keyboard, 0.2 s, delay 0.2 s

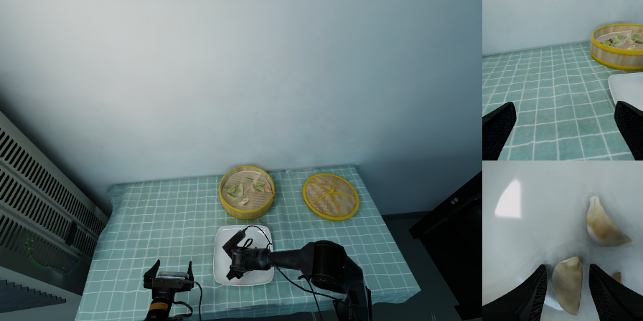R -15 925 272, 2 98 21, 76 -15 64, 42. L -245 801 237, 1 34 94, 100 9 -4, 99. Camera 953, -2 75 66, 100 3 0

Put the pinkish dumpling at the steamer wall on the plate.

R> d3 r32 w9
